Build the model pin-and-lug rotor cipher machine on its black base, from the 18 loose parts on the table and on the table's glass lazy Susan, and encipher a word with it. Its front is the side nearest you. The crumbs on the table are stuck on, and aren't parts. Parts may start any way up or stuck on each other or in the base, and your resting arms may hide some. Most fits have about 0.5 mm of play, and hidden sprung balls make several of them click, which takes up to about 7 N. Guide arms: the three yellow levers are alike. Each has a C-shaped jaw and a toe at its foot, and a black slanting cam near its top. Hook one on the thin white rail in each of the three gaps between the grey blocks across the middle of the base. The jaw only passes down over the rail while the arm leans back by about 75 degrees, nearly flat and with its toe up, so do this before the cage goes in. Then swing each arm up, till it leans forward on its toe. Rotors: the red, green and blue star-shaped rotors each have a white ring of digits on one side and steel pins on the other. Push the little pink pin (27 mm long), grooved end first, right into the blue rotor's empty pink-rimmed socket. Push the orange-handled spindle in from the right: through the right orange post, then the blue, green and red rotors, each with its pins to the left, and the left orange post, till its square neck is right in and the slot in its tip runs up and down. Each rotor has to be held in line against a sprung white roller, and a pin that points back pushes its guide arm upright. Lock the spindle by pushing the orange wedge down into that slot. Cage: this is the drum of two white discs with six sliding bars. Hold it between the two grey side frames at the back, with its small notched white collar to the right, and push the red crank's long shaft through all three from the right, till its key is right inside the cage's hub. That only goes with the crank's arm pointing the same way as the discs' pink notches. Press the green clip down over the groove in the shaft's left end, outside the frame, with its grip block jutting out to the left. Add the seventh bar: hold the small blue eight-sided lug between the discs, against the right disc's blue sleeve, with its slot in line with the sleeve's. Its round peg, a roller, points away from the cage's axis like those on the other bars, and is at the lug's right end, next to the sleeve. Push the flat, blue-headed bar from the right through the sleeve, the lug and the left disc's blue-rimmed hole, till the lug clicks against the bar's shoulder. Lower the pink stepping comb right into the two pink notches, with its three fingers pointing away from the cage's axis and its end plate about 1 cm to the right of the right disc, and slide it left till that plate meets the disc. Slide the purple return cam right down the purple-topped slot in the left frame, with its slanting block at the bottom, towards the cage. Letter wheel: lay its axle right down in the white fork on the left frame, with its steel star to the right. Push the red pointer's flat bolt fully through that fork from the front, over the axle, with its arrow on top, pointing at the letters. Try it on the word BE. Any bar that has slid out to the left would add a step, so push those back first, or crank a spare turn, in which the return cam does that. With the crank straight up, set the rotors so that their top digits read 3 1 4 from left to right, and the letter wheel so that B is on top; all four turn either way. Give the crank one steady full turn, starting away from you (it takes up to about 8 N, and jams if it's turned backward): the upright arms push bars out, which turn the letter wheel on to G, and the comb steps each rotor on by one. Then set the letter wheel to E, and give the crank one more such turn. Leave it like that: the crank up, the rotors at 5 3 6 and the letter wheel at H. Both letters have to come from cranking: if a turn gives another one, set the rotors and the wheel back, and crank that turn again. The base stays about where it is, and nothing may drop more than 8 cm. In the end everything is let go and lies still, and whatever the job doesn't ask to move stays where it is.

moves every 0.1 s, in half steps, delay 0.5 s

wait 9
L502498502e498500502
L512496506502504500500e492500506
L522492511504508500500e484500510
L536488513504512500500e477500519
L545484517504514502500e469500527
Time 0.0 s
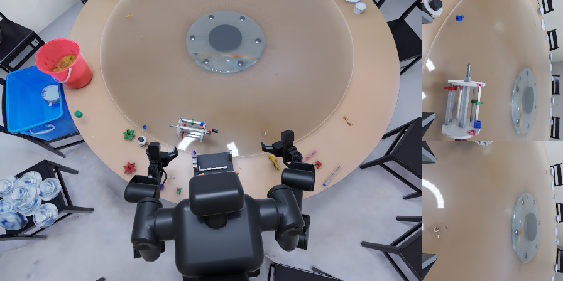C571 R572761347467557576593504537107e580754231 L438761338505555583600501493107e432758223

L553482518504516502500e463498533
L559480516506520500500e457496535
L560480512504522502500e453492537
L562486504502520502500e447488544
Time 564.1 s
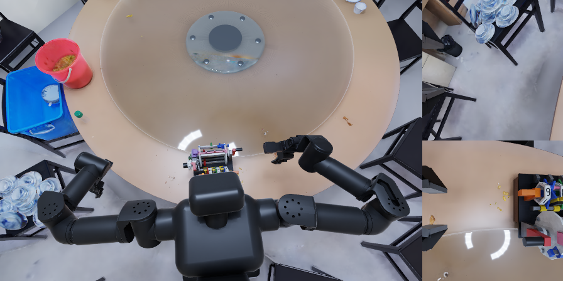C571 R574763321473596498492500600044e634686254 L335790282449581471583538459055e371694249

L455466527503518518500
L461462529503516518500
L467458535503518518500
L467456537505518518500
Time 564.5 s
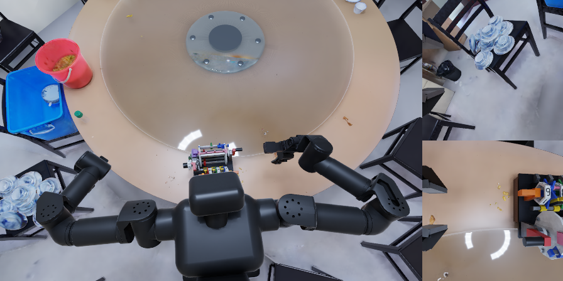C571 R574763321473596498492500600044e634686254 L324782289434573482570551450055e371693248

L467456535505516518500
L465454537505516518500
L467456537503518518500
L469452537503518518500
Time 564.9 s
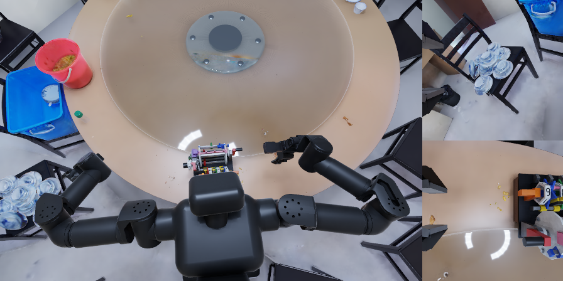C571 R574763321473596498492500600044e634686254 L315774297423563493555561443055e371692246

L475452539505518518500
L477452537505516518500
L481450539503516518500
L485446540503518520500
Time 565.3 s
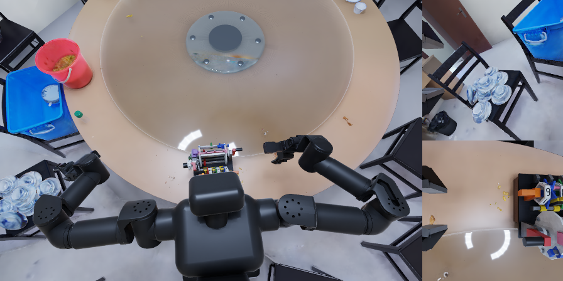C571 R574763321473596498492500600044e634686254 L308764306415552506538570439055e371691245

L487450538505516518500
L487452538505516518500
L487446542505518520500
L487450538505516518500
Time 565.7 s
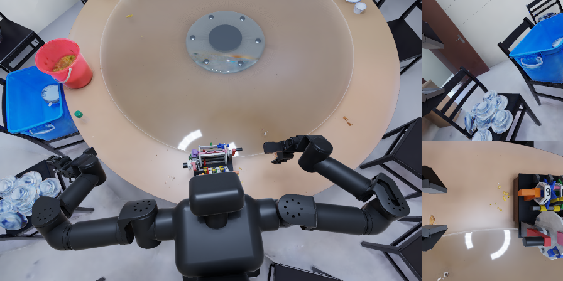C571 R574763321473596498492500600044e634686254 L303754315410540519520575437055e371690244

L495448538505518518500
L503444542503520520500
L505450536503516518500
L509452536505516518500
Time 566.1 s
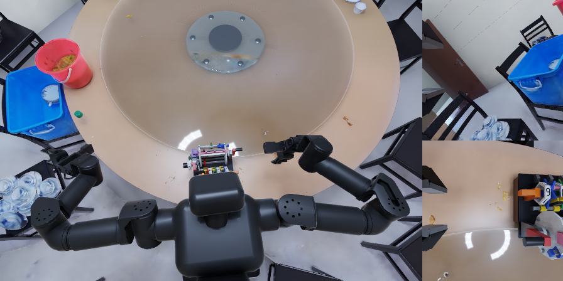C571 R574763321473596498492500600044e634686254 L301743324409527532501578438055e371689244

L513446540505520520500
L511454534503518518500
L511452534503516518500
L515448542505518520500
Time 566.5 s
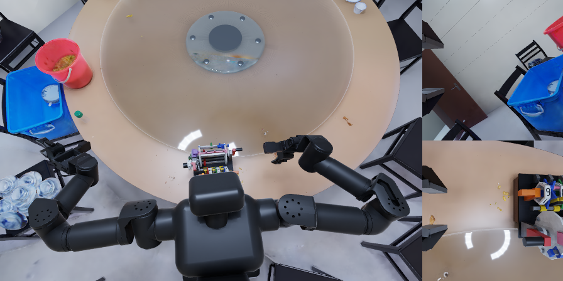C571 R574763321473596498492500600044e634686254 L301732333412513545482579441055e371688243

L511452536505516518500
L523458533503518518500e500488504
L537454535503522520500e500484502
L535466527500518516500
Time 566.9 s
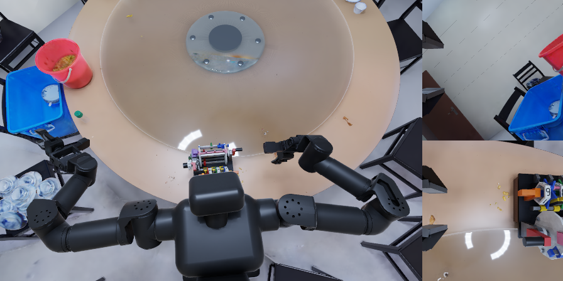C571 R574763321473596498492500600044e634686254 L304723341418501557464577447055e371687243

L535466527502518516500
L541458533503522520500
L533462527503516518500
L535464525503516518500
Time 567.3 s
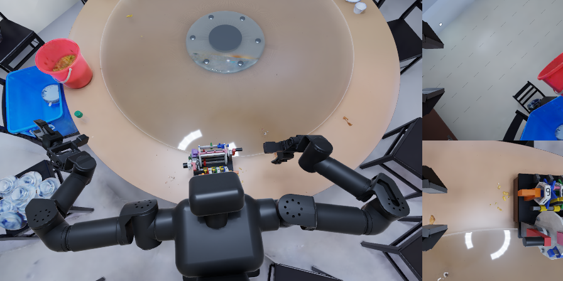C571 R574763321473596498492500600044e634686254 L308712349427488568446572455055e371686243

L545462531503522520500
L535468523502516516500
L540472515502516516500
L557474518503522520500
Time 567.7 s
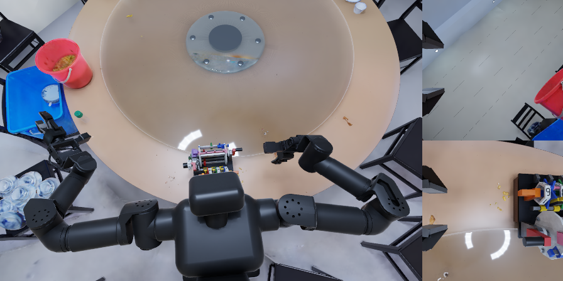C571 R574763321473596498492500600044e634686254 L317705355440478577431564465055e371685243

L546480515502518516500
L546480515502518516500
L559474518503522522500
L546480515502516516500
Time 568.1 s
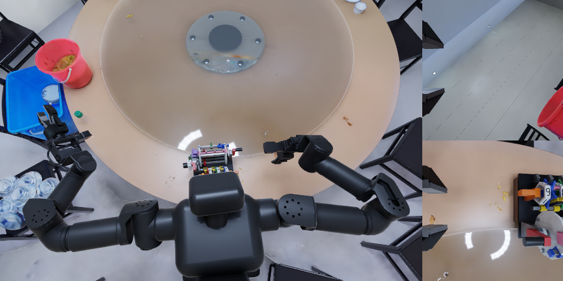C571 R574763321473596498492500600044e634686254 L325698361454470584420555476055e371685243

L548486509502516516500
L566488508501522522500
L550492505500518516500
L550494503500516516500
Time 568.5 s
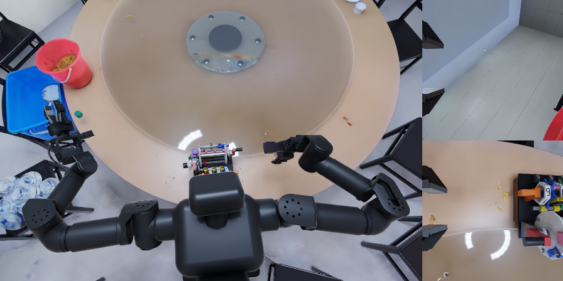C571 R574763321473596498492500600044e634686254 L337693364472463589410543490055e371684243

L566494502501520520500
L554496500502518516500
L554498498502518516500
L566500498501522520500e500488508
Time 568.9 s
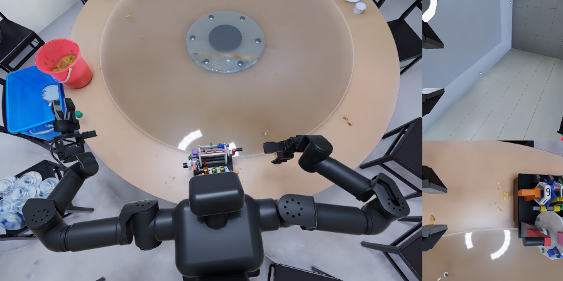C571 R574763321473596498492500600044e634686254 L348690366490459591405531503055e371684243

L552498498500518516500e500488506
L554508492500518516500
L564516486501520520500
L554516486500516516500
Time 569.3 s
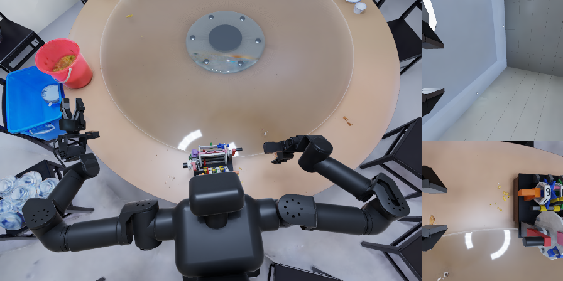C571 R574763321473596498492500600044e634686254 L361690366508458591403518517055e371684244

L556518486498518516500
L566520484499522520500
L554516486500518516500
L549520483500516516500
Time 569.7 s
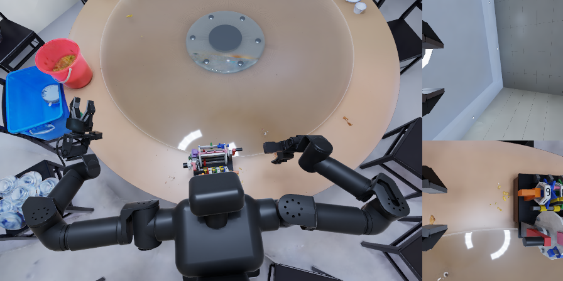C571 R574763321473596498492500600044e634686254 L373691365526460588405505531055e371683244

L555528474501520520500
L547528477498518516500
L545530477498516516500
L553536470499520520500
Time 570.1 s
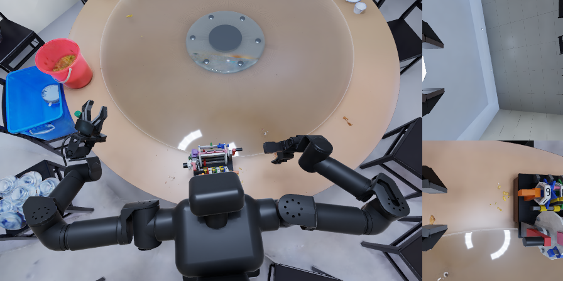C571 R574763321473596498492500600044e634686254 L385694362543465583410493544055e371683244

L547532473498518516500
L541536473498518516500
L543540467501520518500
L537538471500516516500
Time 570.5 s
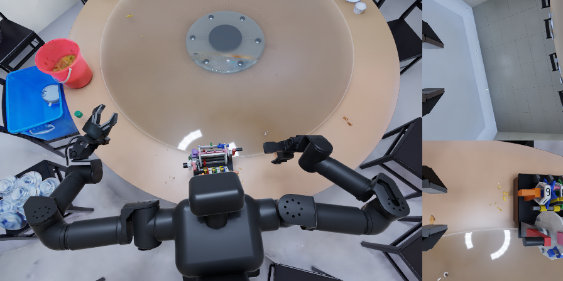C571 R574763321473596498492500600044e634686254 L396700357558471576419481555055e371683245

L522524483498508510500
L516520486498508508500
L517522481498510508500
L516522484500508508500
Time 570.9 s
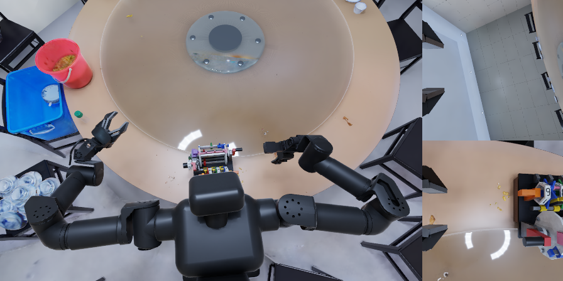C571 R574763321473596498492500600044e634686254 L407707351572480567431471566055e371684245

L514518486500506506500
L512514490498504504500
L510512492498504504500
L508510492500504504500
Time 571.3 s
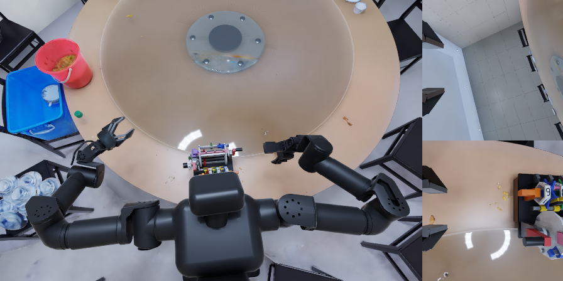C571 R574763321473596498492500600044e634686254 L412712347578487561439466572055e371685245

L508508492
L506508494500504502500
L506508494
L506506496500502504500e500492506
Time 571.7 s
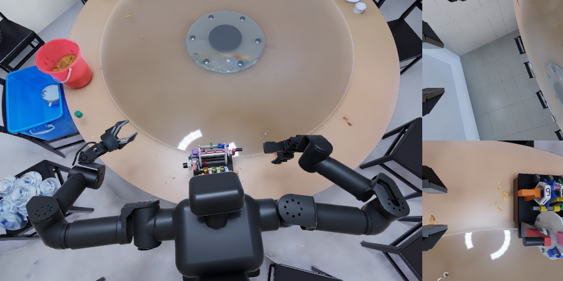C571 R574763321473596498492500600044e634686254 L414716344581490557443464574055e371685245

L504504496e500490506
L502502498
hold
hold
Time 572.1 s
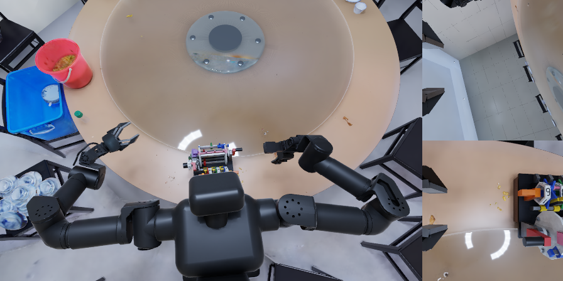C571 R574763321473596498492500600044e634686254 L416717343583492555446463575055e371685245

hold
L511520482498510508500
L525544463498518516500
L527550461499516518500
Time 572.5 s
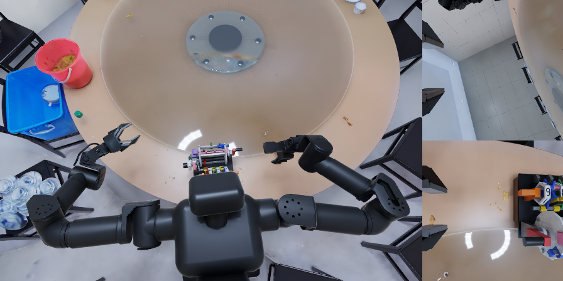C571 R574763321473596498492500600044e634686254 L417718342583493555447462576055e371685246

L525550461499516518500
L523554459499518518500
L523554459498518516500
L519554457498518516500
L515556456497518518500
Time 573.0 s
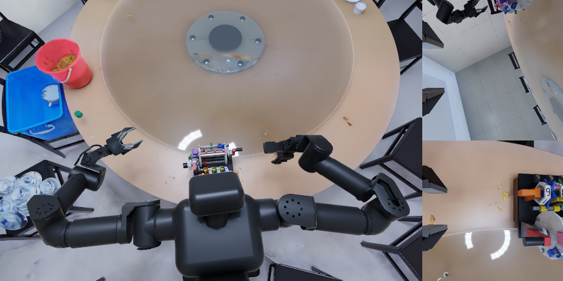C571 R574763321473596498492500600044e634686254 L420724337588501548457458580055e371685246

L513558456497516518500
L507534474498508510500
L503534474498510510500
L505550462498516516500
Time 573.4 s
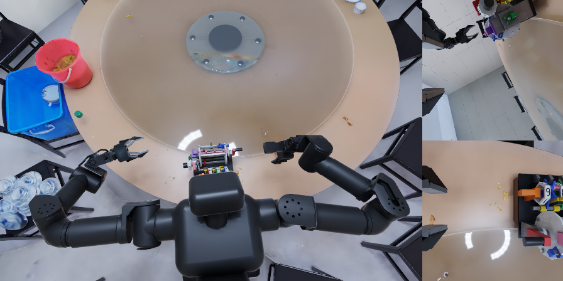C571 R574763321473596498492500600044e634686254 L425735329593513536474454585055e371687246

L505552460498516516500
L503534474498510510500
L501528478498508508500
L499532476498508510500
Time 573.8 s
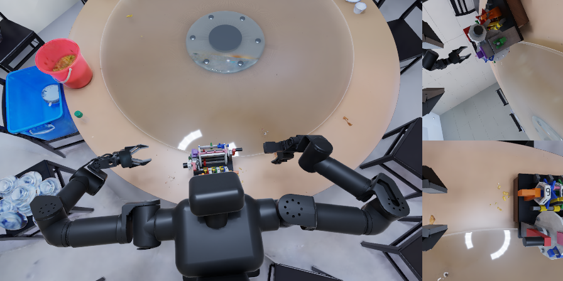C571 R574763321473596498492500600044e634686254 L427745321594524526488453587055e371688246

L499530478498506508500
L499524482498506506500
L500518486498506504500
L500514488498504504500
